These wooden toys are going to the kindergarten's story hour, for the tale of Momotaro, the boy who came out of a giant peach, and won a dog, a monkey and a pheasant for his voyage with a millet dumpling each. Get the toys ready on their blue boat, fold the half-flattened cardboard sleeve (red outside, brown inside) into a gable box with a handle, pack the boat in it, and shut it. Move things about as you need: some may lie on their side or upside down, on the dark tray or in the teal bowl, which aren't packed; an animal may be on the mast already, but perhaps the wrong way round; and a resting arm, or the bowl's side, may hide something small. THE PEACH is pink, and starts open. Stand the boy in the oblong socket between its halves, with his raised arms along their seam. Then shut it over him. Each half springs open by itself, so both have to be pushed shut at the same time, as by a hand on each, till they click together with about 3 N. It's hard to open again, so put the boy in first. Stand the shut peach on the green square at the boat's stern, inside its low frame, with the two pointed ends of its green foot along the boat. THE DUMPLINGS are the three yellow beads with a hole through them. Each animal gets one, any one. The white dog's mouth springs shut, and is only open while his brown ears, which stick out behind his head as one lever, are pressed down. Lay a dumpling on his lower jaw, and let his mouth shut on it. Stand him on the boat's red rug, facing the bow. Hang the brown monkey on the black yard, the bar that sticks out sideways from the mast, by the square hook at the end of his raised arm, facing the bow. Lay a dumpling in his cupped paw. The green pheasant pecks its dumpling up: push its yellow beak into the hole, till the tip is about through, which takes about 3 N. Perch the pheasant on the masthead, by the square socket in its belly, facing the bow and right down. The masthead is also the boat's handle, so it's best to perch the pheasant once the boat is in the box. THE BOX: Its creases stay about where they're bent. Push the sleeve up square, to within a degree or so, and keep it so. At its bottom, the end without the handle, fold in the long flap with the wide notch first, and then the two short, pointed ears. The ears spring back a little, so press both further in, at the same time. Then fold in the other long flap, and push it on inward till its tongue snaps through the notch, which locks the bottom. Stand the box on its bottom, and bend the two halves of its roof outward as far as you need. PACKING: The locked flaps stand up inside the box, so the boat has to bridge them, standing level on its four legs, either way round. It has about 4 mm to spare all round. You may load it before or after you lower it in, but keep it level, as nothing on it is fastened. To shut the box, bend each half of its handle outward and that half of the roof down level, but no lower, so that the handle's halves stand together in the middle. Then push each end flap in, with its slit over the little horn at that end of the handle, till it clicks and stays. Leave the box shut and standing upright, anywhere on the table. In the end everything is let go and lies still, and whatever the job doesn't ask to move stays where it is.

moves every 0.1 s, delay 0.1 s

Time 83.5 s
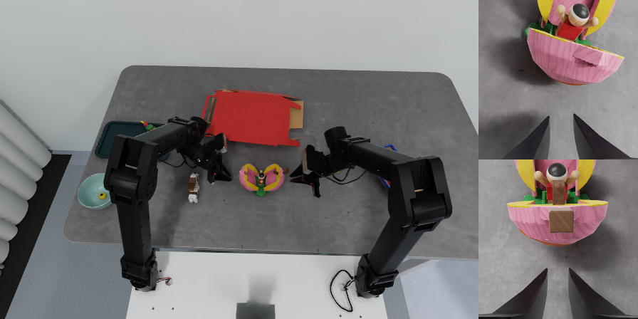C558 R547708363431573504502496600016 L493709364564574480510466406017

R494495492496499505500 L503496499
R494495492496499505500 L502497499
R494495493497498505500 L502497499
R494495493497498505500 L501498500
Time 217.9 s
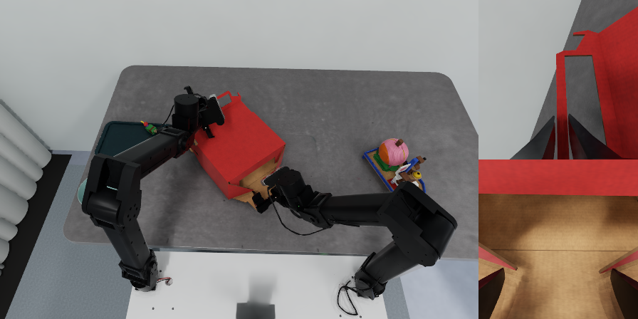C558 R523711358454564562578496563087 L478674415525538589535582455009

R490489528504503503500
R490488527504503503500
R491487527504504503500
R496487519505504502500
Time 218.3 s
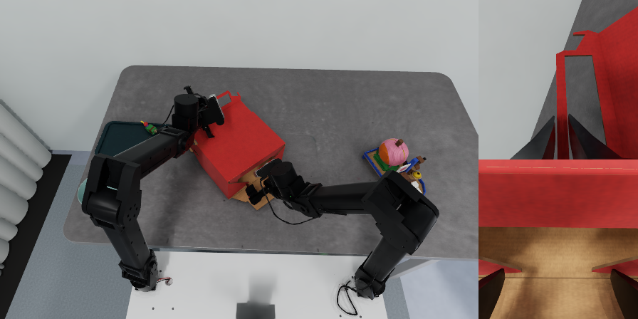C558 R518711365453564561578497563087 L477674415525538589535582455009

R500488510505503502500
R511488497505503502500
R519488487504504503500
R523486483505504503494
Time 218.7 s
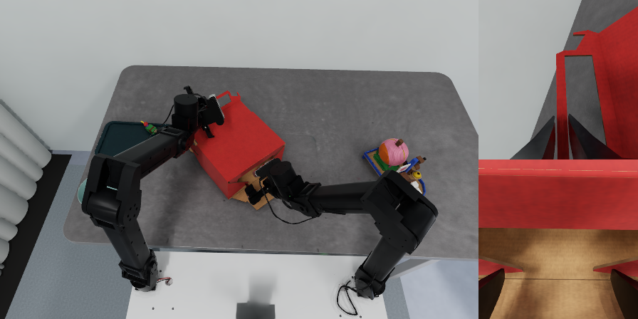C558 R521711360453564560577497564087 L478674415525538589535582455009

R524485483506504503494
R526476481509505506471
R527468480512505509473
R526463481513505510460
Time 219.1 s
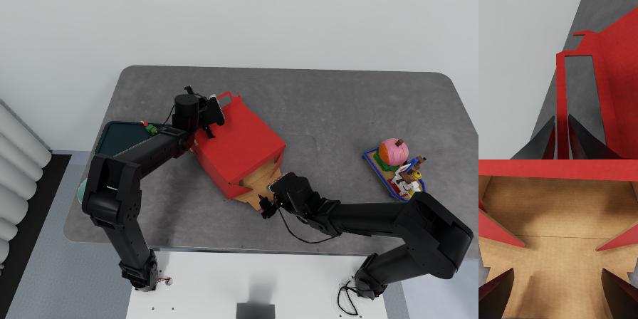C558 R529707348450559563576496564059 L478674415526538589535582455009

R525463481513506510470
R526464480512506510460
R527467480512506509468
R519478491508506506483
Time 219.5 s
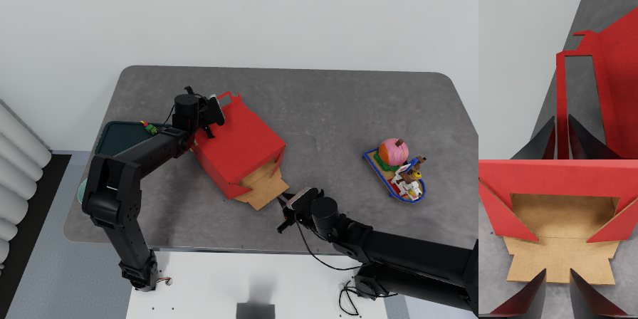C558 R537696337444543571577495564000 L478674415526538589535582455009

R511489502504506503500
R507493507502505502500
R505491507502505503500
R504490507503505503500
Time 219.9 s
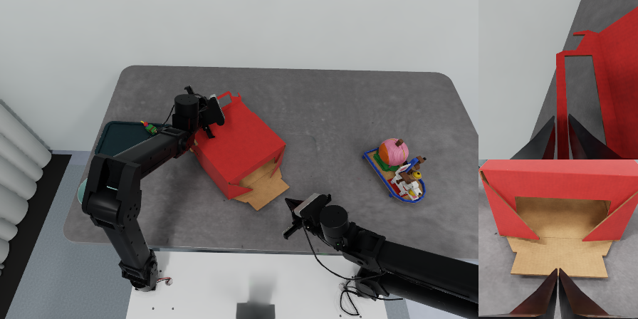C558 R538696336445543571577494563000 L478674415526538589535582455009

R504490507503505503500
R505489508503505504500
R505489508503505504500
R504489508503505504500
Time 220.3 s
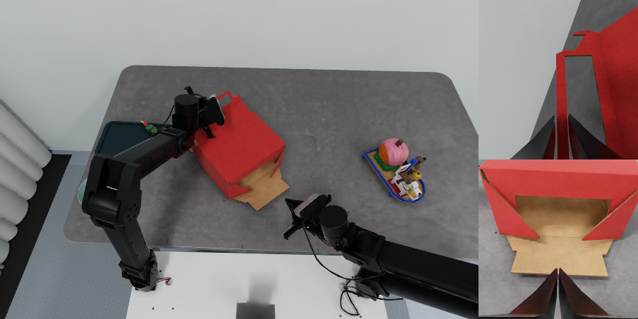C558 R538696336445543571577494563000 L478674415526538589535582455009

R504490508503505503500
R504489507503504504500
R504488507503504504500
R504489507503505504500
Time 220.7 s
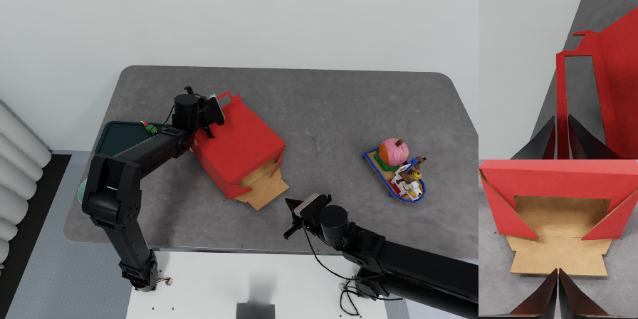C558 R538696336445543571577494563000 L478674415526538589535582455009

R504490507503505503500
R504490508503505503500
R504490508503505503500
R504489508503505504500
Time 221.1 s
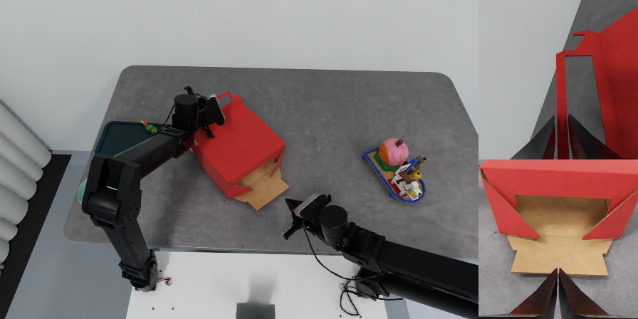C558 R538696336445544571577494563000 L478674415526538589535582455009

R504488508503505504500
R504488508504505504500
R502501513503502503500
R500514518503499503500
R496520518504496504500
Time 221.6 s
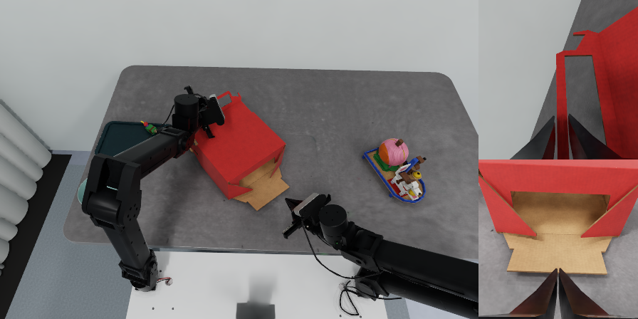C558 R539702338445547569576495564000 L478674415526538589535582455009

R493516519505495505500
R491510521507495506500
R492510521507496506500
R493504518507499506500
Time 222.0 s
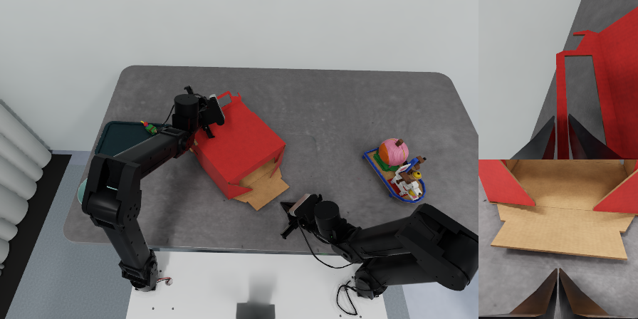C558 R536716342438548562569496572000 L478674415526538589535582455009

R495499517507501505500
R495494518507503504500
R496493518505503503500
R496488519505504503500
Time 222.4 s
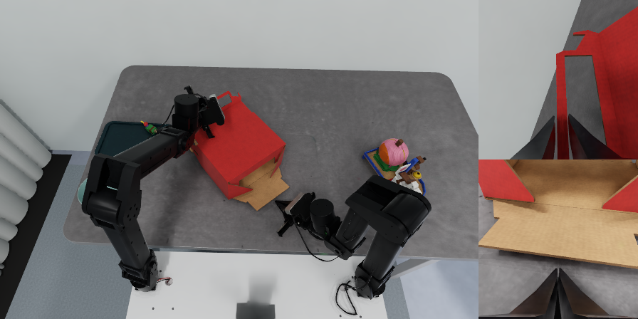C558 R533718346436545562568496573000 L478674415526538589535582455009

R497485519504504503500
R499479516503504502500
R499471515503504502500
R497470517503504501500
